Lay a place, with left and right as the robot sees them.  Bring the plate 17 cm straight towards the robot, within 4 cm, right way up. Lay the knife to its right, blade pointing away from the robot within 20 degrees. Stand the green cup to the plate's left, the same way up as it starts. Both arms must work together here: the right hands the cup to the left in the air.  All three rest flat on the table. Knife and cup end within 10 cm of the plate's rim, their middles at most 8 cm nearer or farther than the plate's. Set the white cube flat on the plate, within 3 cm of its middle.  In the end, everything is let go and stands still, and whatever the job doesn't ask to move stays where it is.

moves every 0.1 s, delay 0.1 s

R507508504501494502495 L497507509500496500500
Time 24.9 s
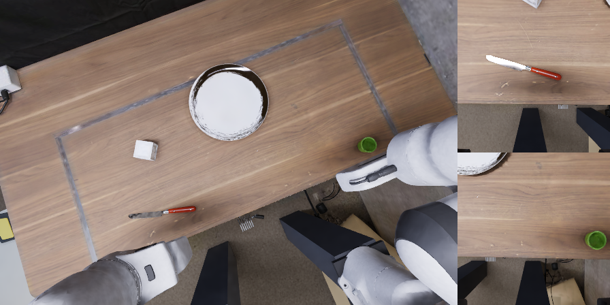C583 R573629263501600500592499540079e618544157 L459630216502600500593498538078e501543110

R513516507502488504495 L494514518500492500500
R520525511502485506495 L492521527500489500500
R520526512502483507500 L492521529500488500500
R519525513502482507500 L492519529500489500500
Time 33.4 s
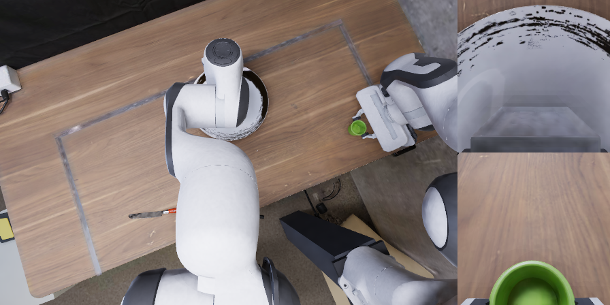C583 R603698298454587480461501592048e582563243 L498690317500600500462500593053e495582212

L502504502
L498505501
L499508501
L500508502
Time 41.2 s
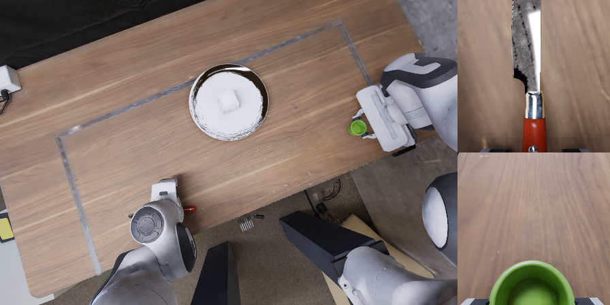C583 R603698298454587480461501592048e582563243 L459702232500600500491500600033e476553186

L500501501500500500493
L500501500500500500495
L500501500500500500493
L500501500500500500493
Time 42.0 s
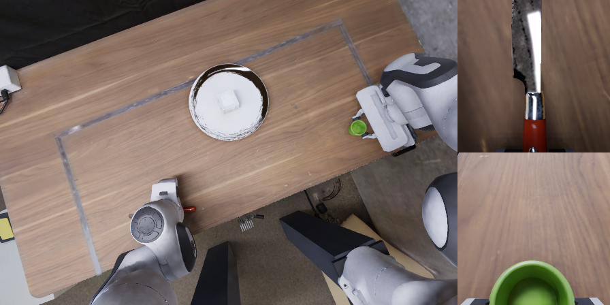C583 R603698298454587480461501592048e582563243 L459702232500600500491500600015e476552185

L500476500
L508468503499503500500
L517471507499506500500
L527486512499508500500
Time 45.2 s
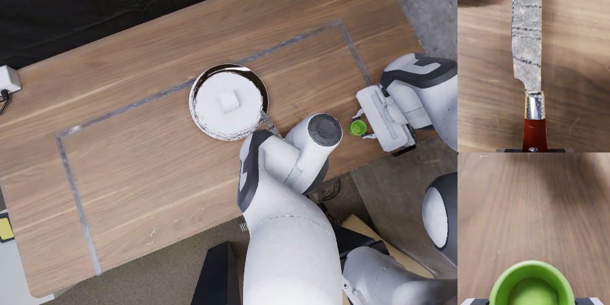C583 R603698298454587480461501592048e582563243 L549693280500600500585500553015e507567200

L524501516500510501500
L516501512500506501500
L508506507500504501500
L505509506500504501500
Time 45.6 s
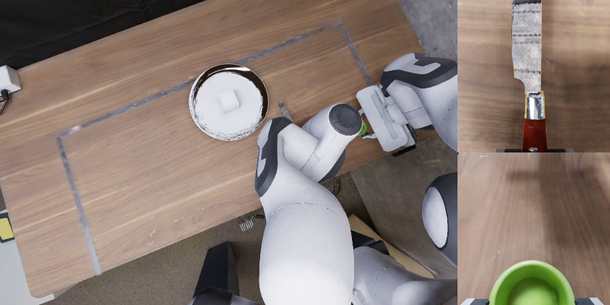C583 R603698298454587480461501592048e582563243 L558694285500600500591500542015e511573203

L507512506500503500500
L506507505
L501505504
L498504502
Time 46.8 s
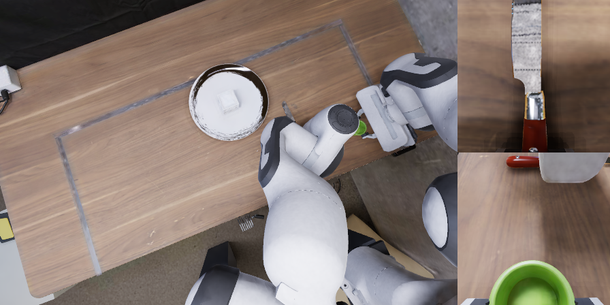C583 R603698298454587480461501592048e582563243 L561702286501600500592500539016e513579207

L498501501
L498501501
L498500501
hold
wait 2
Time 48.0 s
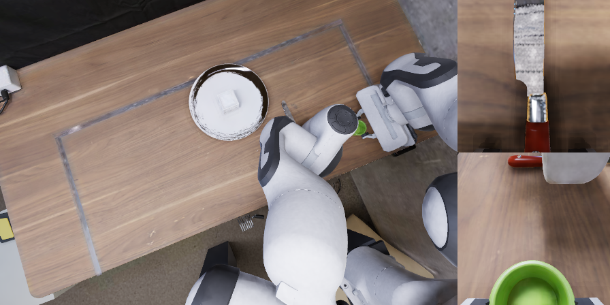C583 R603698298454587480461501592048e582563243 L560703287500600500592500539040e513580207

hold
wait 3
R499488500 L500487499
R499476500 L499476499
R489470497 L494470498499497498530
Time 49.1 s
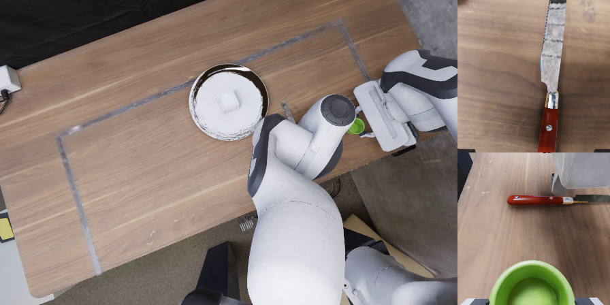C583 R594687296454587480461501592048e584554233 L556690286507600497586495551069e507571203

R469497494 L481490495496485490500
R468497494 L480491495497485490500
R468497494 L480492495497485490500
R468497494 L482493495497484490500
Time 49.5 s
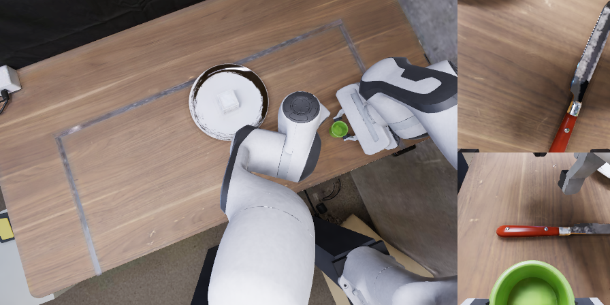C583 R581685293454587480461501592048e583551228 L548686285522598495571488570067e498566201

R468497494 L482492496497484490500
R469497494 L481492496497485490500
R468497494 L482492495497485490500
R468497494 L482493495496484490500
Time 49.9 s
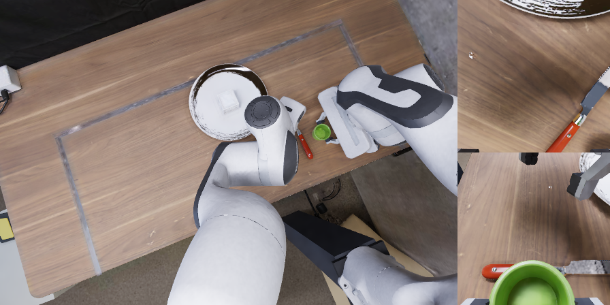C583 R569684291455587480461501592048e581550225 L541683283534594496553484583067e492563199

R468497494 L481492496497484491500
R469497494 L481492496497485491500
R468497495 L481492496497485491500
R468497495 L481492495497484490500
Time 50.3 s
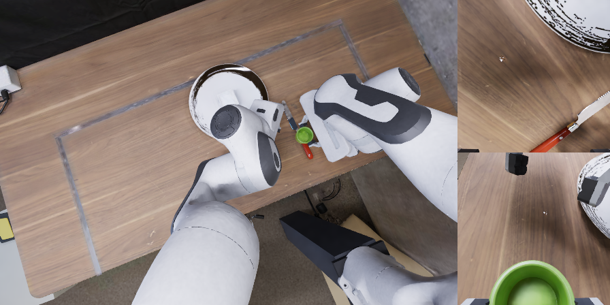C583 R554682288455587480461501592048e579549221 L532679282548588501527484595067e484559195

R468497495 L480492496497484490500
R468497495 L480492496497484490500
R468497495 L481492496497484491500
R467497495 L481492496497485491500
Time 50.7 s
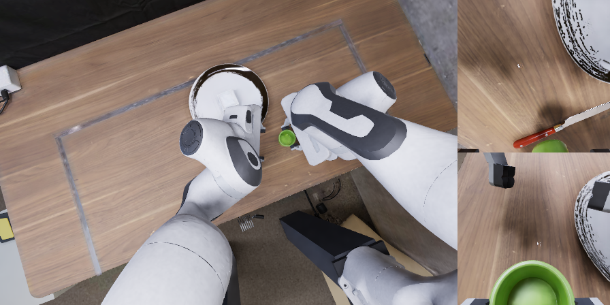C583 R541681286455587480461501592048e577548219 L523676281559580510501487599067e478557192

R468497495 L481492495497485491500
R481499497 L489495498498491494500
R485500498 L491496498499492495500
R485500499 L492496498498491495500
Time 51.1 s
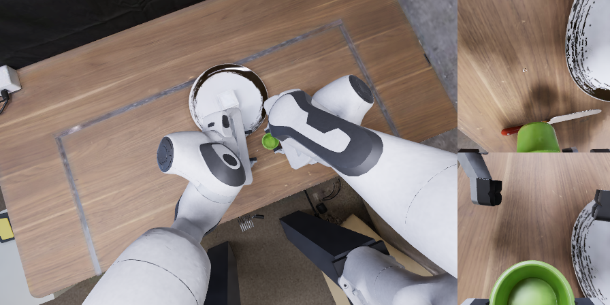C583 R530680283455587480461500592048e574549217 L517673279565574518482492598067e474555188

R479499498 L487495497498490495500
R485501498 L490497497499494497500
R491502499 L495497499499496497500
R493501500 L496498499499495497500
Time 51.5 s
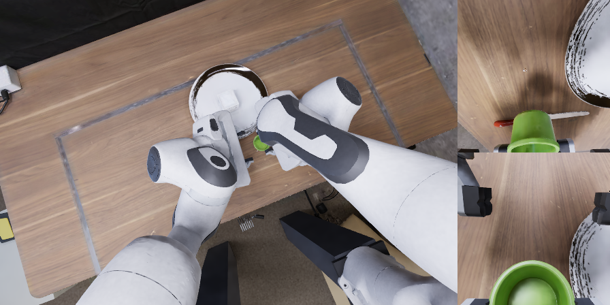C583 R524679282455587480461500592048e573549217 L513672279567571523472496596067e472554186

R490500500 L494499498499495498500
R491501499 L494498498499496498500
R492501499 L496498499499497498500
R492501500 L495498499499496498500
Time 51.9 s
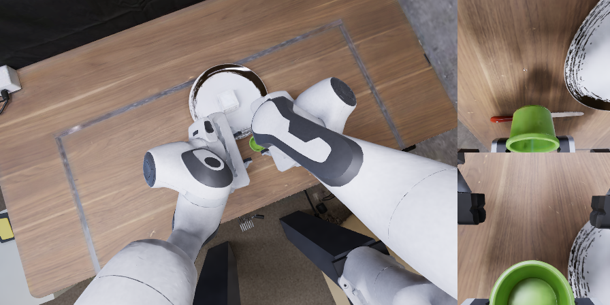C583 R521679282455587480461500592048e572549216 L511671278568568526466498594067e472553185

R492501500 L495499499499496498500
R494501500 L498499498
R498501500
hold
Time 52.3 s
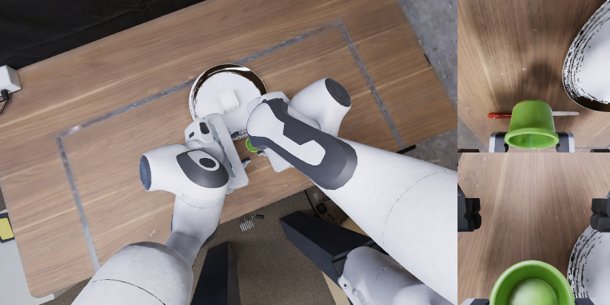C583 R518678281455587480461500592048e571550216 L510670278569567528462500593067e471553184

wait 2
L503508501
L507516502
L510522504
L510518505
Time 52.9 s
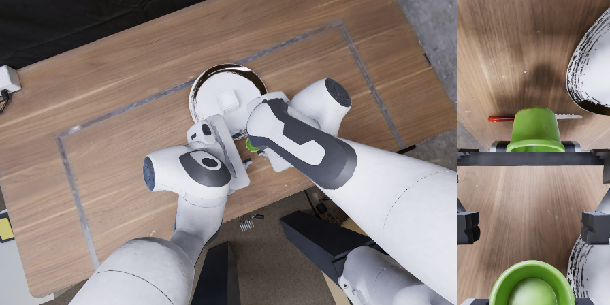C583 R518679281455587480461501592048e571550216 L511673278569567528462501593067e471554186

L507512505
L504507503
L504507503
L505506503
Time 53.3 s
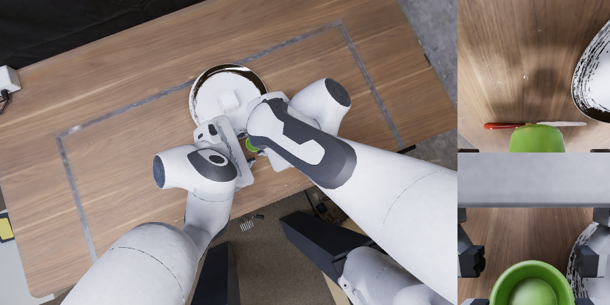C583 R518679281455587480461501592048e571550216 L514678279569567528462500593067e469558190

L506507503
L505507504
L504507504
L503505503
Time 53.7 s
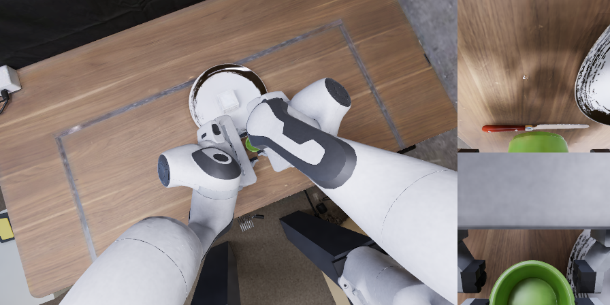C583 R518679281454587480461501592048e571550216 L516680280569567528462500593067e469560192

L503503502500499500495
L502502501500499500495
L501502501501500500493
L501503501500500501493
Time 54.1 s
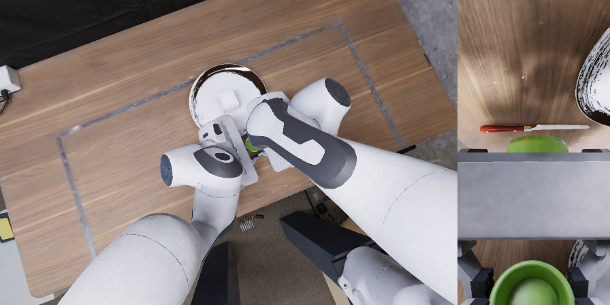C583 R518679281454587480461501592048e571550216 L517681280569567528462500592059e469561193

L500502502500500501493
L501501502500500500493
L501502500500500500493
L500502500500500500493
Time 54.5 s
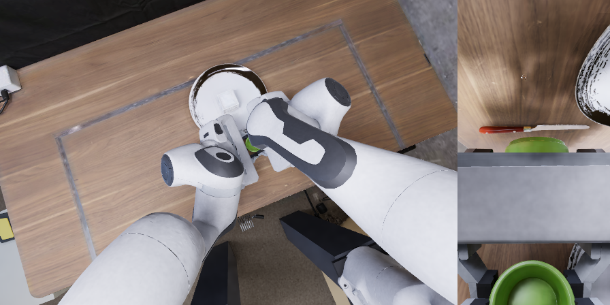C583 R518679281454587480461501592048e571550216 L517682281569567529462500592046e469561194

L500501500500500500493
L500501500500500500495
L500501500500500500495
L500501500500500500506
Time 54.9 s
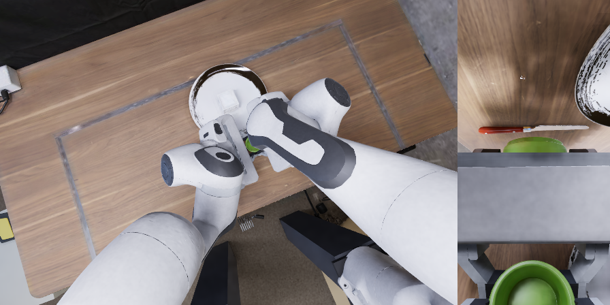C583 R518679281455587480461501592048e571550216 L517682281569567529462500592041e469561194

hold
R500500500500500500522
R500500500500500500522
R499500499500500501515
L500498501
L500498501
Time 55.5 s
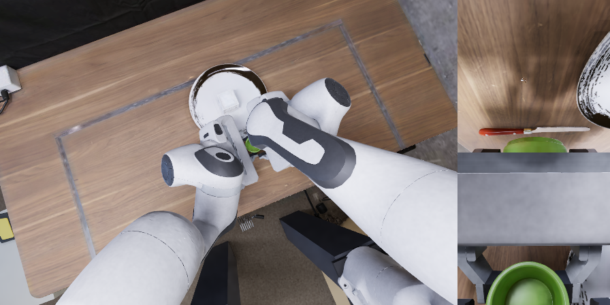C583 R518679282454587481461500592070e571550216 L517682281569567529462500592041e469562194

hold
R506490502 L490501495
R511479504 L479504491
R511476511500505499508 L469506487
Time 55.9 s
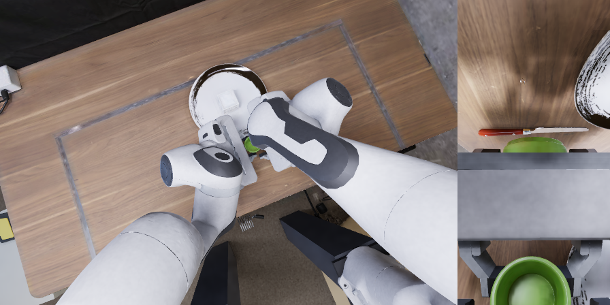C583 R519677282454587481461500592070e572549216 L515683280568567529461500592041e468561193

R506481515499509498508 L468506487
R495497520499513497506 L470506487
R487504524499517497500 L471506487
R484509526499518497500 L470506487
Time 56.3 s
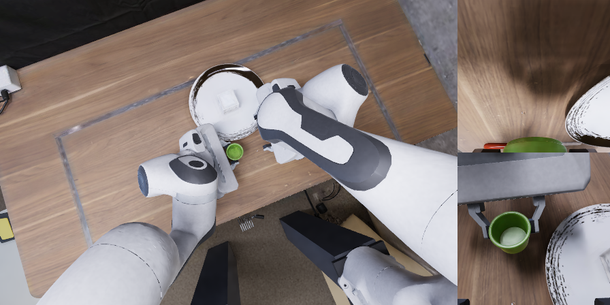C583 R521670288453587485473502596076e577547214 L504685275568567529461500592041e465560191

R483510524499518497500 L469506487
R484508525499518497500 L469506487
R485509525499518497500 L470506487
R484509525499518497500 L470507486
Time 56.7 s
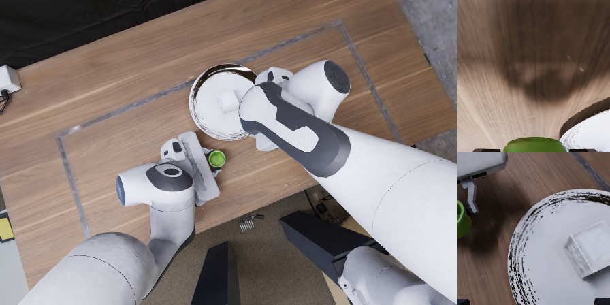C583 R515673298455589497500504600076e569552218 L491688270568567529461500592041e460560188

R484509525500519497500 L470506487
R484509525500519497500 L471507487
R484509524499518497500 L472507488
R484509525499518497500 L480511491
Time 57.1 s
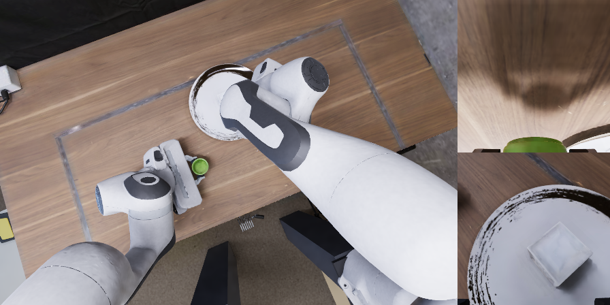C583 R508677309459591509531505595076e560559221 L477691264568567529461500592041e456560186

R485508526499518497500 L486514494
R485508525499518497500 L493515498
R485509525499518496500 L493514498
R485508526500518496500 L495511499
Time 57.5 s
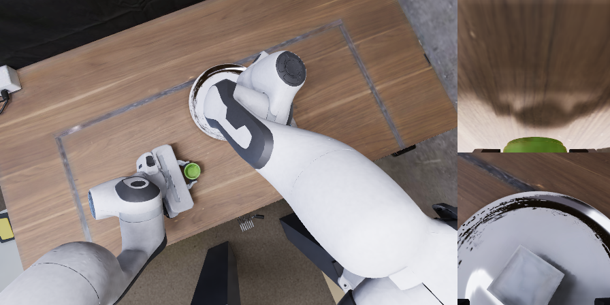C583 R502680319466593517555505583076e552567223 L471696262569567529461500592041e452563187

R484508525500518496500 L497511499
R485508525499518497500 L499509500
R485508524499518497500 L499507500
R491504515499510498500 L499504501
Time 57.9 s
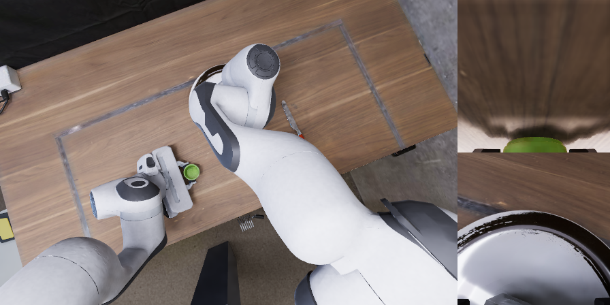C583 R497684329476594524576503565076e544578224 L471700261569567529461500592041e451566188

R491504512500508497500 L499502501
R492503513499511498500 L500502500
R490504516500511497500 L500503500
R492505510500506498500 L500503500
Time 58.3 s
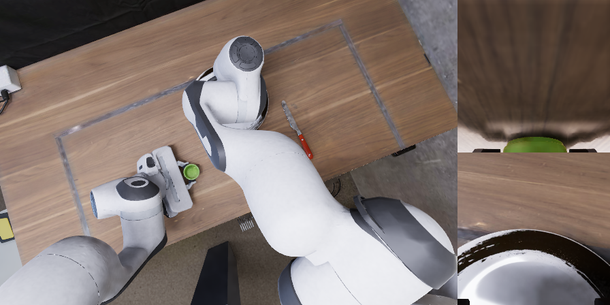C583 R494685335481595526584502554076e541584225 L470700262569567529461500592041e450566188

R495502507500505499500
R496500507499505499500
R495502508500505499500
R494503507500505499500
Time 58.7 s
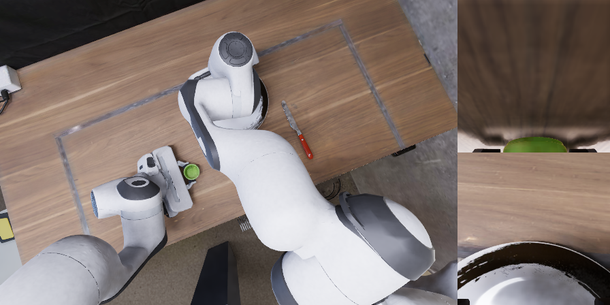C583 R492686338485595527589501545076e539590226 L470701262569567529462500592041e450567189

R495503506500504499500
R495501506500504498500
R496501506500504499500
R497501503
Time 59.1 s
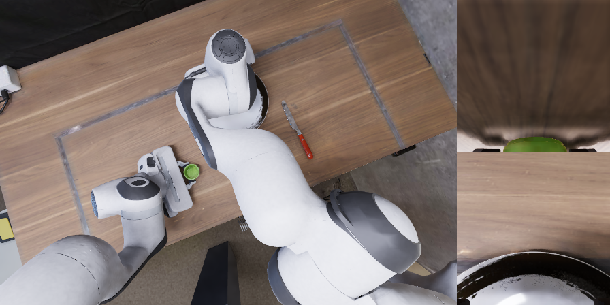C583 R490687341488596527592500539076e538594227 L470701262569567529462500592041e450567189

R498501501
hold
hold
R496503510 L500500500500500500529
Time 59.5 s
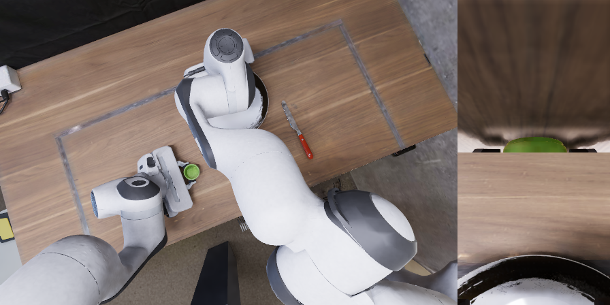C583 R490688341489596527592500538076e538596228 L470701262569567529462500592041e450567189

R493507520 L500500500500500500529
R491512530 L500500500500500500520
R490514532500501500500
R490517524 L493490497
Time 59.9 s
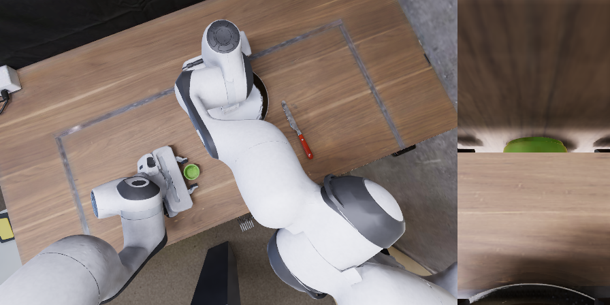C583 R488690348489596528593500538076e539601233 L470701262569567529462500592072e450567189

R491521516 L486481494
R495523505 L480471491
R497522500 L481470489
R501512493 L483471489
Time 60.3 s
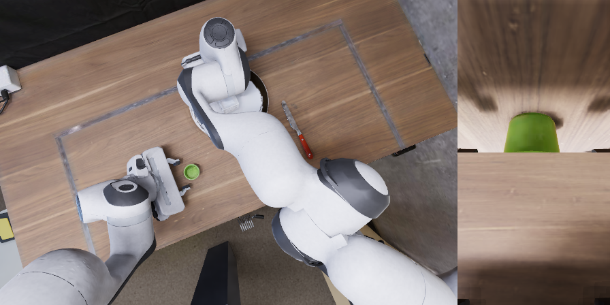C583 R486700355489596527593500537076e543614240 L464693260568567529461500592069e452561184

R502505489 L485470489
R505500483 L485470489
R506499479 L486471489
R510499473 L488475490
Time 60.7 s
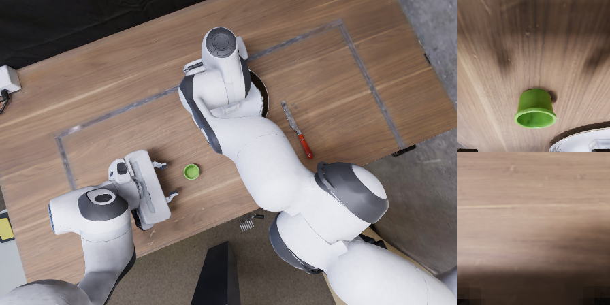C583 R487702352489596527593500537076e541613238 L458682256568567529462500592069e456554177

R512500469 L489476491
R513499466 L491480492
R513499466 L491482493
R513499467 L493486494
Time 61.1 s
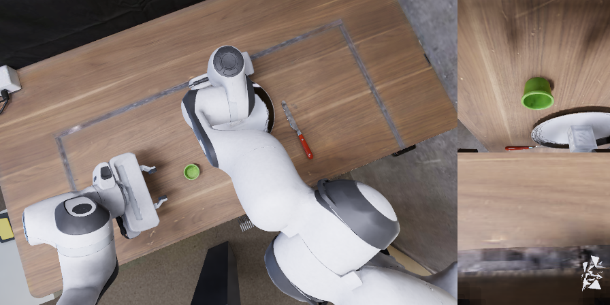C583 R492702339489596527593500537076e537600230 L453672253568567529462500592069e460549171

R513500467 L494487495
R513499467 L496490496
R513499467 L497492497
R513499467 L498495497
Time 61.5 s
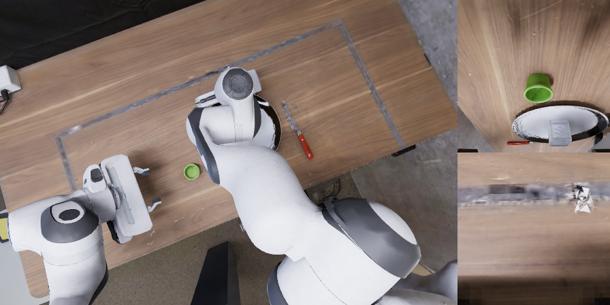C583 R497702326489596527593500537076e537590223 L451667251568567529462500592069e462547168

R513499468 L499496498
R511499473 L500497498
R509499478
R504490490498500499500
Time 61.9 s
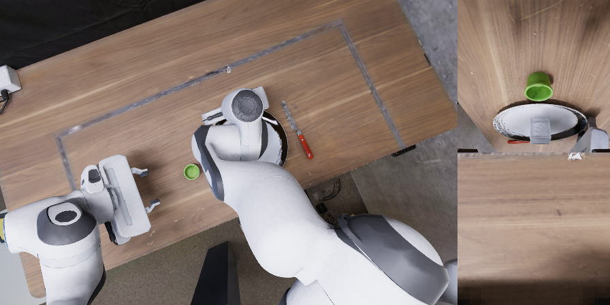C583 R502701314489596527593500537076e538582218 L450666251569567529462500592069e463547167

R501482499496500498500
R500469503493500497500
R503465501491500496500
R505468498491500496500
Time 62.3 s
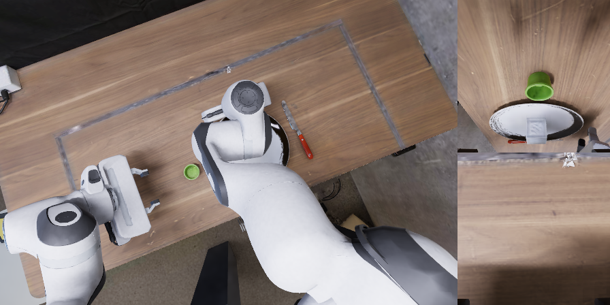C583 R503693313492598521593500537076e541577216 L450666251569567529462500592069e463546167

R510471493492500496500
R514473488492500496500
R518470485492500496500
R510480491496500498500
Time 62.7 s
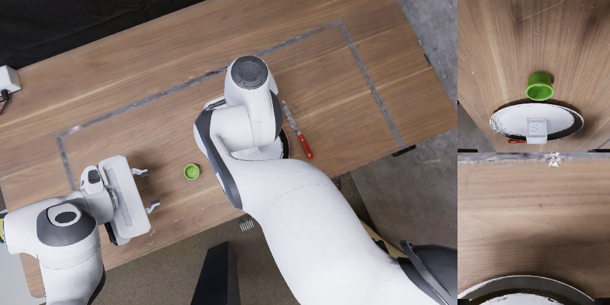C583 R507681310497600508593500537076e545568213 L450666250569567529462500592069e463546167

R512482491496500498500
R515482486494499496500
R520471482491499496500
R512478490495500499500
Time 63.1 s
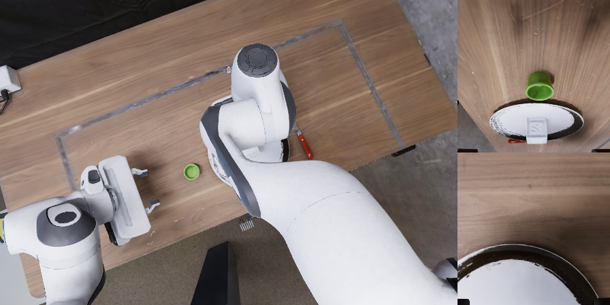C583 R513672305501600500592499538076e551562211 L450666250569567529462500592069e463546167

R513484491495500498500
R513487488495500496500
R513479487494500497500
R511478491495500499500
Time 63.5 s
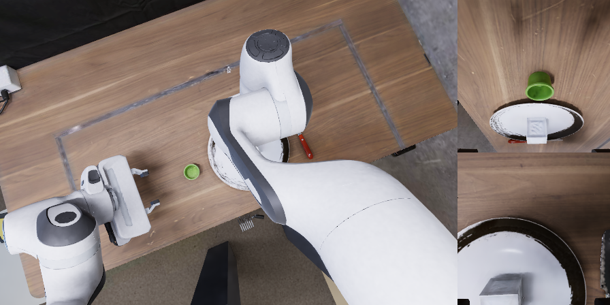C583 R518664301504600491592499538076e557556209 L450666250569567529462500592069e463546167

R508490494497500498500
R506494495498500498500
R504493494498500498500
R506491494
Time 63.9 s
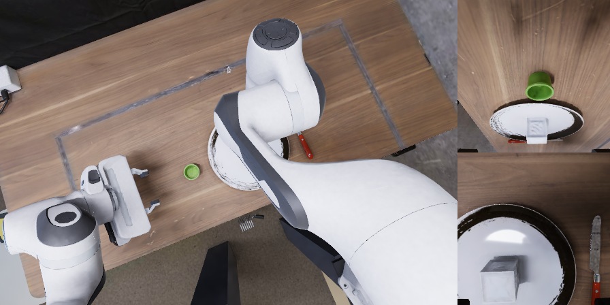C583 R521660299506599487592499538076e561553208 L450666250569567529462500592069e463546167

R505492496498500500500
R504495495
R504495496498499499500
R504494497
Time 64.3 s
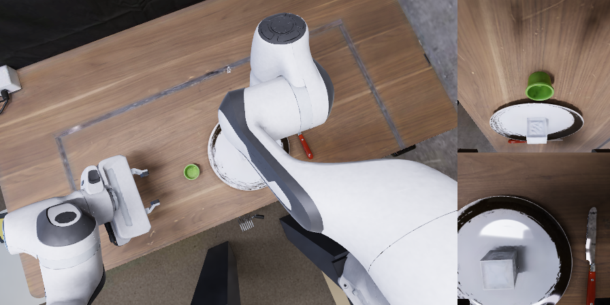C583 R523657297507599484592500538076e563551208 L450666250569567529462500592069e463546167

R503494497498500499500
R501496498
hold
hold
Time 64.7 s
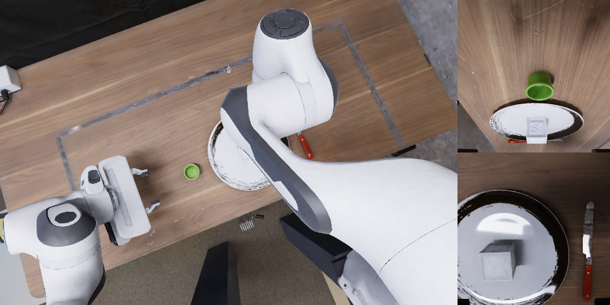C583 R525655296508598482592500538076e565550208 L450666250569567529462500592069e463546167

hold
hold
hold
hold
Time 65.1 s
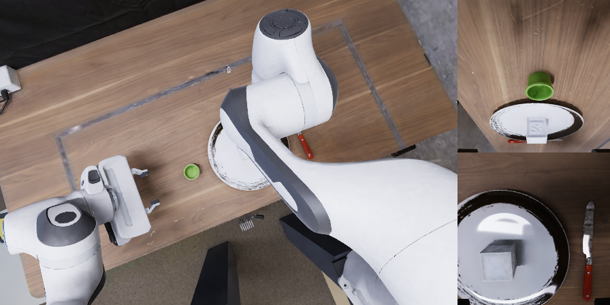C583 R525655296508598482592500538076e565550208 L450666250569567529462500592069e463546167

hold
hold
hold
hold
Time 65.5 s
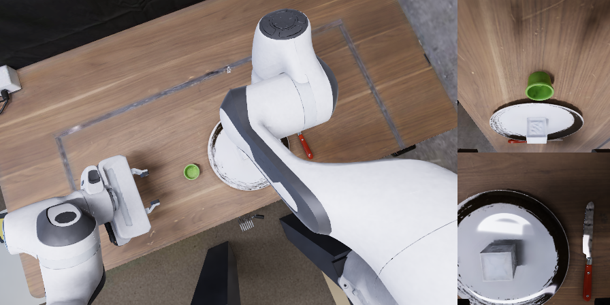C583 R525655296508598482592500538076e565550208 L450666250569567529462500592069e463546167

hold
hold
hold
hold
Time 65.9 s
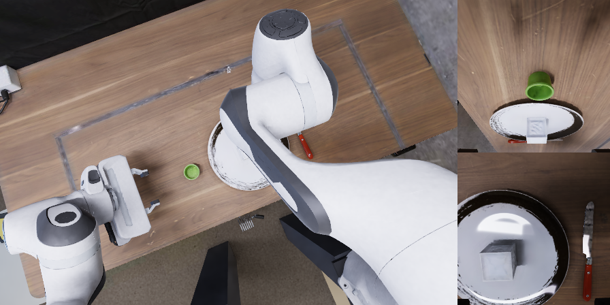C583 R525655296508598482592500538076e565550208 L450666250569567529462500592069e463546167

done
